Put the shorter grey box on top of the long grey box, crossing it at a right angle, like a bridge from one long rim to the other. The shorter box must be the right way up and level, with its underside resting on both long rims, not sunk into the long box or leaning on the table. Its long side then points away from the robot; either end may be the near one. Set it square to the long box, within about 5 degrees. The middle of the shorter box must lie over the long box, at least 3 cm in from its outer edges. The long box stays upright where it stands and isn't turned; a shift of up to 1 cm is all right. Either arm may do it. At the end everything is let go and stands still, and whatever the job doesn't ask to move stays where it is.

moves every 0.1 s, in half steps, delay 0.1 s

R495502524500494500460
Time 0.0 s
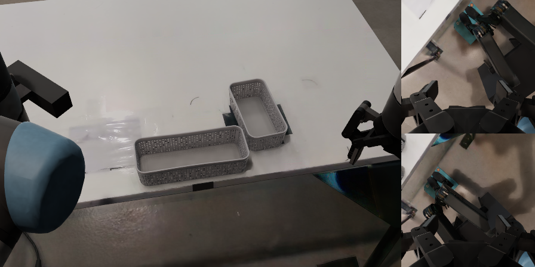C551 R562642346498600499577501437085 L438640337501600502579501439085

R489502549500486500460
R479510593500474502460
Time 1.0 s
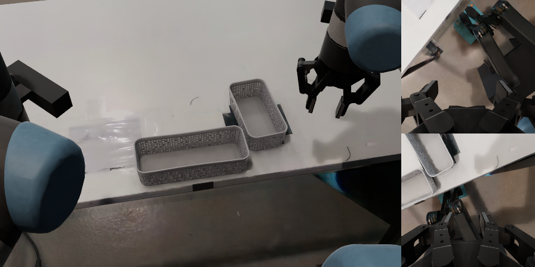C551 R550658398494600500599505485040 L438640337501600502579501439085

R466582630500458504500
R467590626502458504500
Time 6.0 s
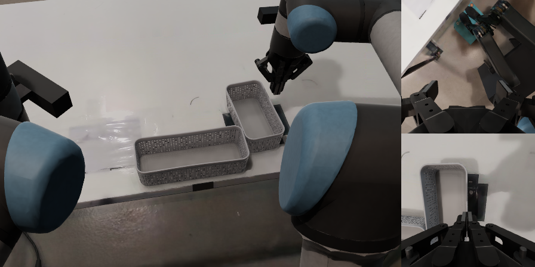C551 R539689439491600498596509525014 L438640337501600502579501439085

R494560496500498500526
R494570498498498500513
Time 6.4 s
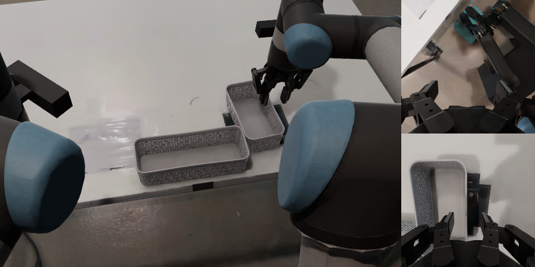C551 R538699439492600498596509526040 L438640337501600502579501439085

R492552496
R494540498
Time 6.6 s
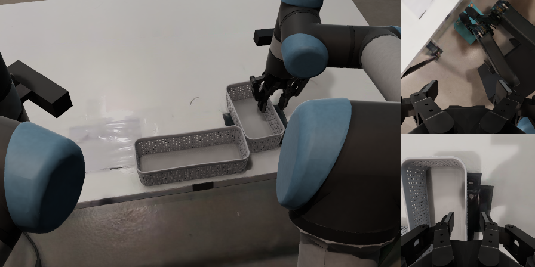C551 R538703439492600498596509526040 L438640337501600502579501439085

R494538496
R496526496500500500460
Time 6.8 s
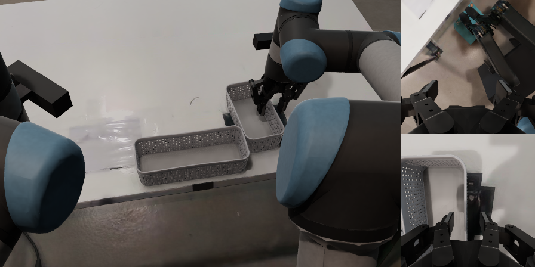C551 R538706439492600498596509526040 L438640337501600502579501439085

R496516496500500500460
R498510496498500500461
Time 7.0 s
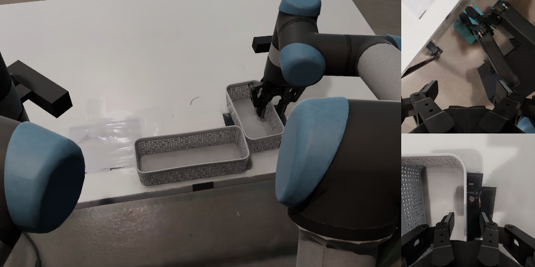C551 R537707439492600498596509526024 L438640337501600502579501439085

R498506498498500500476
R498506498498500500492
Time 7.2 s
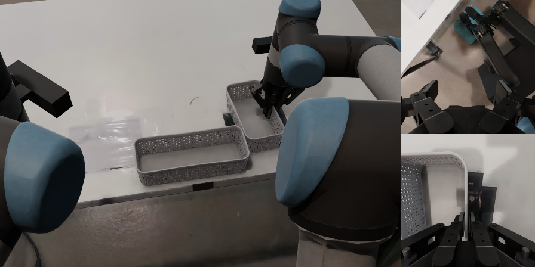C551 R537707438492600498596509526004 L438640337501600502579501439085

R498504500
R498504498
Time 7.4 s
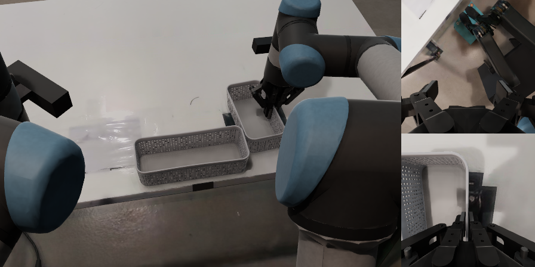C551 R537707438492600498596509526004 L438640337501600502579501439085

R498504498
R498506498
R498504498
R498504498
R498504498
R498492498
R498478498
R500456500
R500436502
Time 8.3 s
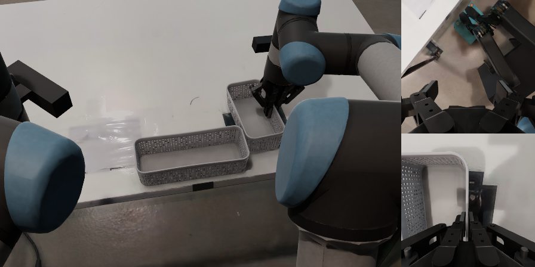C551 R537705438492600497596509525004 L438640337501600502579501439085

R502422502
R502416502
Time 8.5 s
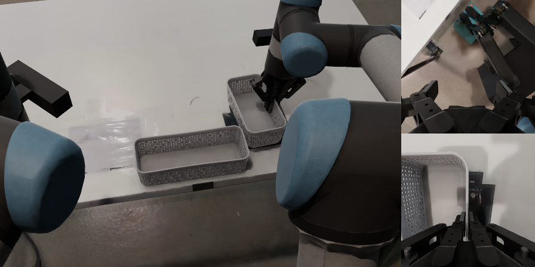C551 R537698438492600497596509525004 L438640337501600502579501439085

R502422502
R502432504
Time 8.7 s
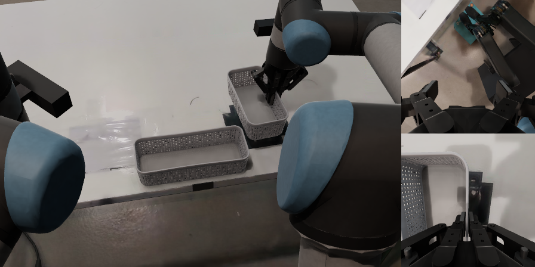C551 R537692438491600497596509526004 L438640337501600502579501439085

R502458502
R502476504
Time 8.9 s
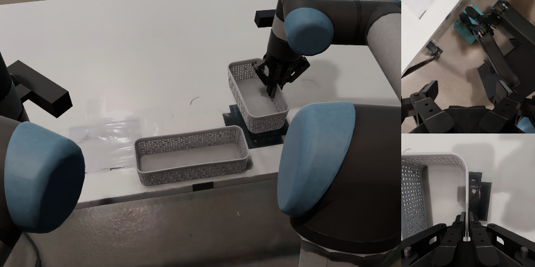C551 R537688438492600497596509526004 L438640337501600502579501439085

R502490502
R502490502
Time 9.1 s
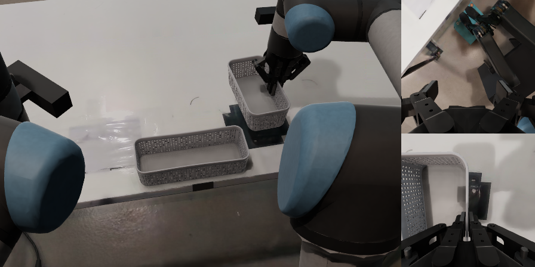C551 R537687438492600497596509526004 L438640337501600502579501439085

R502492500
R502492500
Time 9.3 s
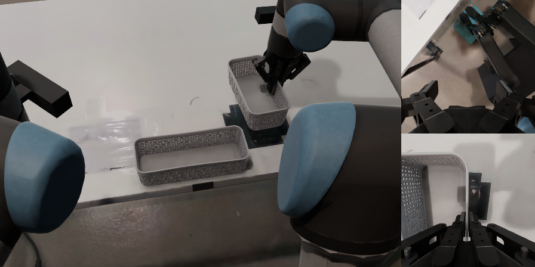C551 R537687438492600497596509526004 L438640337501600502579501439085

R502494502
hold
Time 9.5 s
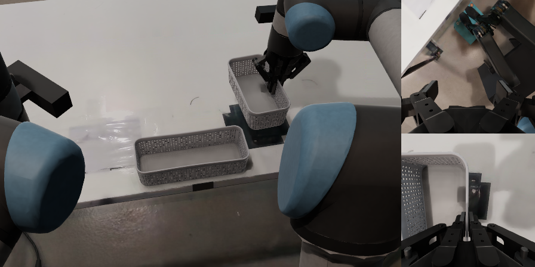C551 R537687438492600497596509526004 L438640337501600502579501439085

hold
hold
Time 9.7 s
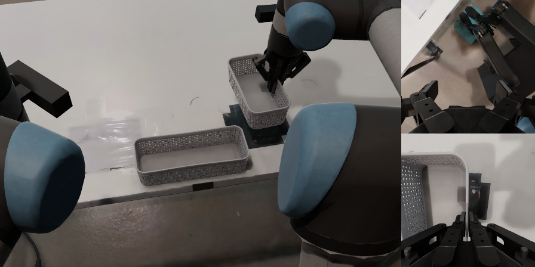C551 R537686438492600497596509526004 L438640337501600502579501439085

hold
R485500485
R470498472500502500496
R439496448500506500496
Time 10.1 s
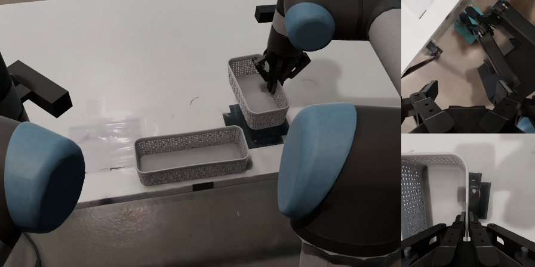C551 R535686436492600497596509525004 L438640337501600502579501439085

R422494433500508500496
R403494418500508500496
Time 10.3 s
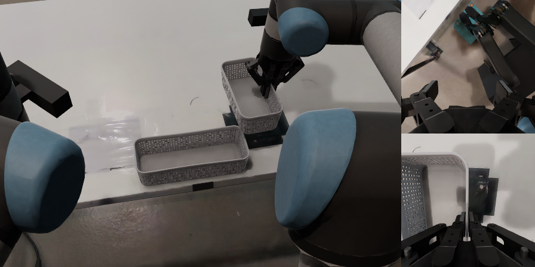C551 R529686431492600498597509523004 L438640337501600502579501439085

R399494416500508500496
R395498414500508500496
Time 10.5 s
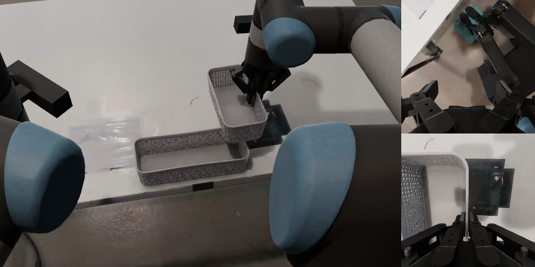C551 R520685424492600498598509520004 L438640337501600502579501439085

R397504414500510500496
R410514425500506500496
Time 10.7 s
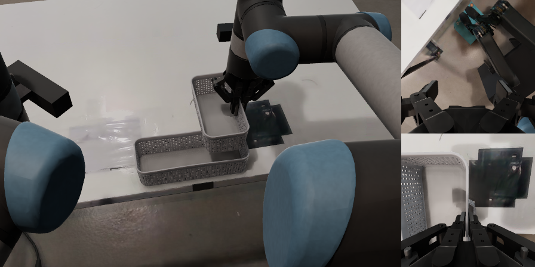C551 R511685416492600498598508518004 L438640337501600502579501439085

R426522436
R454526461
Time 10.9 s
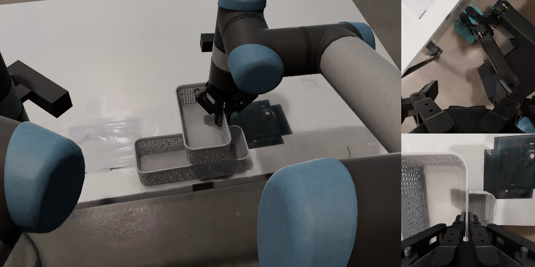C551 R505686410492600499598508516004 L438640337501600502579501439085

R473528476
R490526491
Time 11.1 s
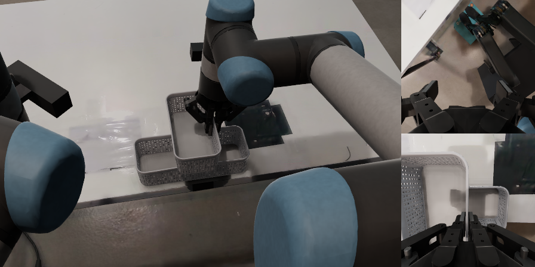C551 R502688408492600499598508516004 L438640337501600502579501439085

R494530494
R496524496
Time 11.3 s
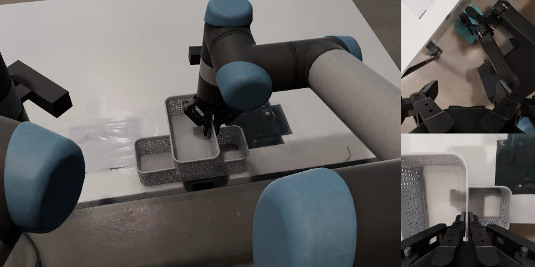C551 R502690408492600499598508516004 L438640337501600502579501439085

R496518496
R496512496
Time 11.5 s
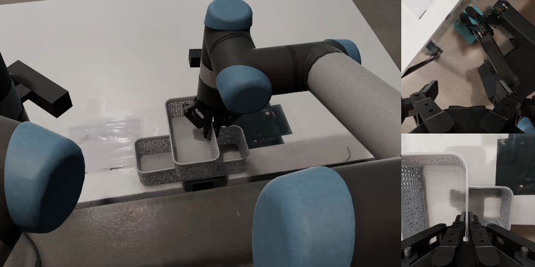C551 R502691408492600499598508516004 L438640337501600502579501439085

R496510496
R496510496
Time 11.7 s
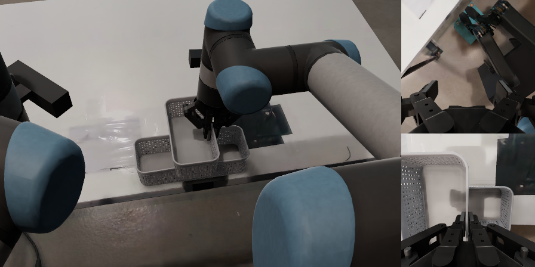C551 R502691408492600499598508516004 L438640337501600502579501439085

R496506498
R498504500
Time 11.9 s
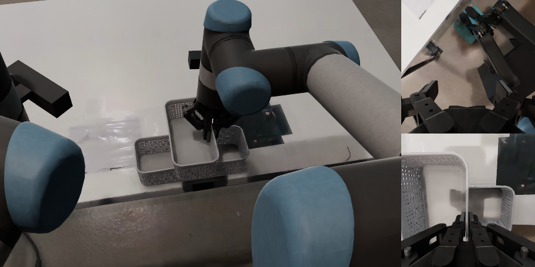C551 R501692407492600499598508516004 L438640337501600502579501439085

hold
hold
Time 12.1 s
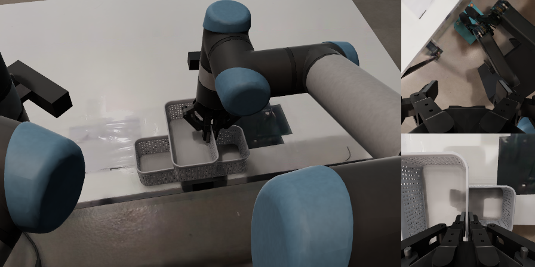C551 R501692407492600498598508516004 L438640337501600502579501439085

hold
R500500500500500500540
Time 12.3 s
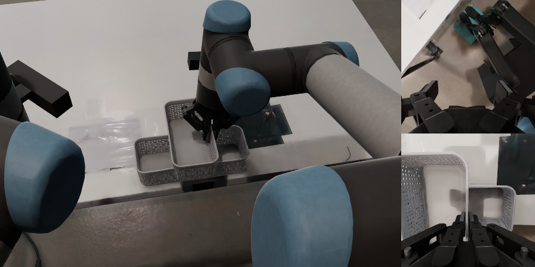C551 R501692407492600498598508516004 L438640337501600502579501439085

R500498500500500500540
R502482500500500500540
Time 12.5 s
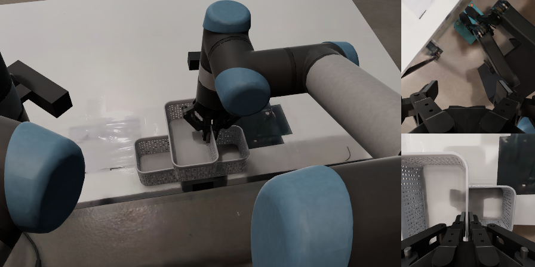C551 R501692407492600498598508516016 L438640337501600502579501439085

R502466500500500500540
R506436502500500500540
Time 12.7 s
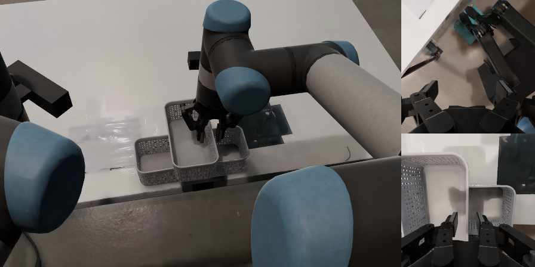C551 R501690407492600498598508516041 L438640337501600502579501439085

R510418505502502500540
R526404506502502500531
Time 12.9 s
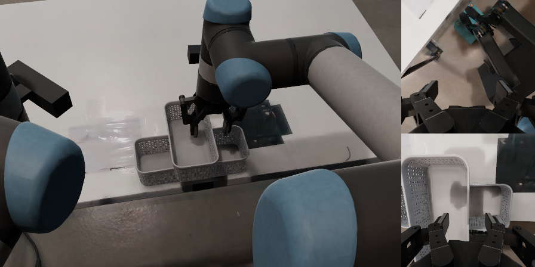C551 R502684407492600498598508516067 L438640337501600502579501439085

R538402508502500500518
R548422509500500500506
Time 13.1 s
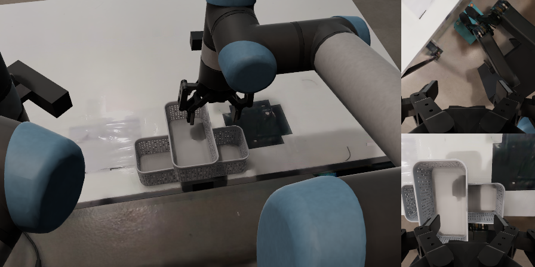C551 R505676408492600498598508516085 L438640337501600502579501439085

R547444511
R534472506
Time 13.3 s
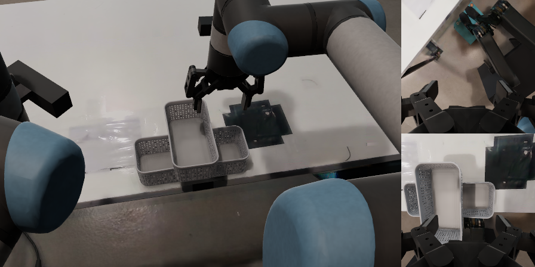C551 R508671408492600497598508516085 L438640337501600502579501439085

R518482505
R506490502
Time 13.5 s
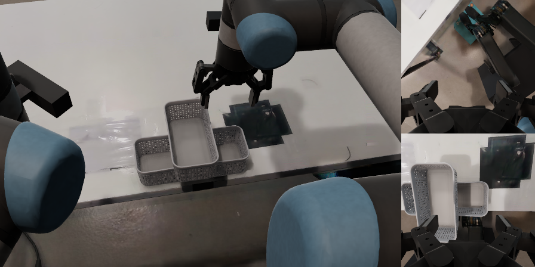C551 R510670409492600497598508516085 L438640337501600502579501439085

R504492502
R504492502
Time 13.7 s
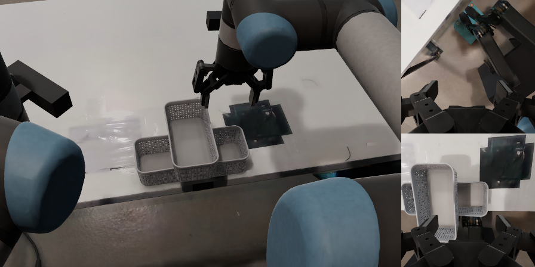C551 R510670409492600498598508516085 L438640337501600502579501439085

R504494500
R502496500
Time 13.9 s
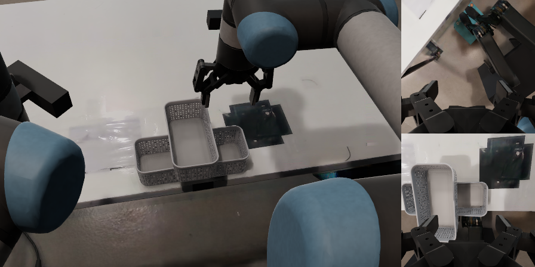C551 R510669409492600498598508516085 L438640337501600502579501439085

hold
hold
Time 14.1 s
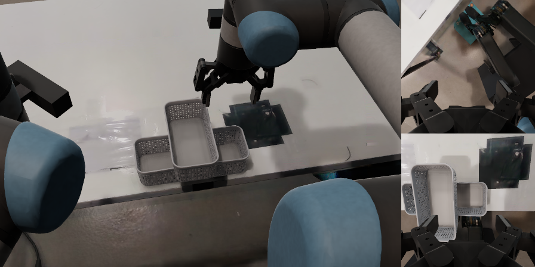C551 R511669409492600498598508516085 L438640337501600502579501439085

hold
hold
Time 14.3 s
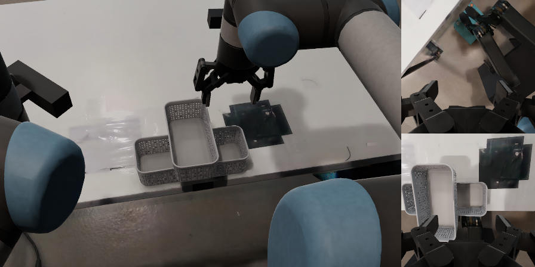C551 R511669409492600498598508516085 L438640337501600502579501439085

hold
hold
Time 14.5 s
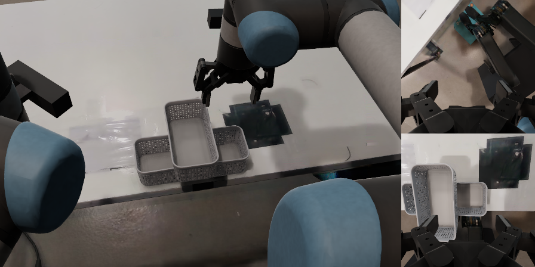C551 R511669409492600498598508516085 L438640337501600502579501439085

hold
hold
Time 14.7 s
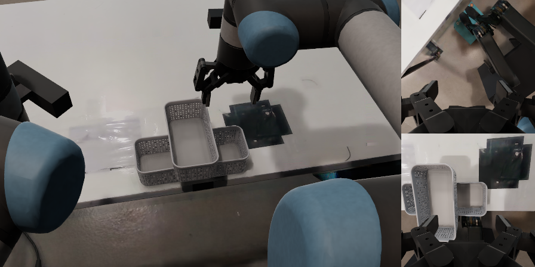C551 R511669409492600498598508516085 L438640337501600502579501439085

hold
hold
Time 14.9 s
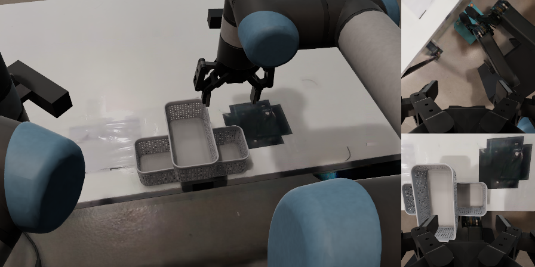C551 R511669409492600498598508516085 L438640337501600502579501439085

hold
hold
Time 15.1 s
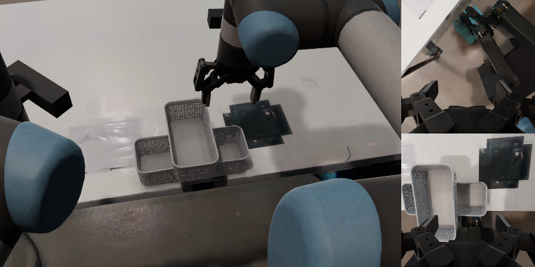C551 R511669409492600498598508516085 L438640337501600502579501439085

hold
hold
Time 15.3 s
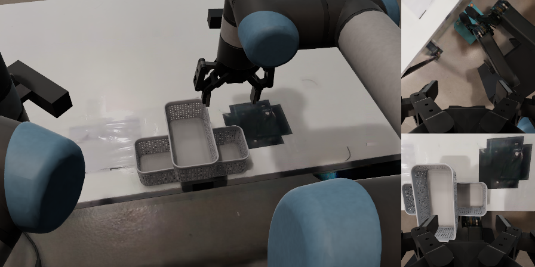C551 R511669409492600498598508516085 L438640337501600502579501439085

done
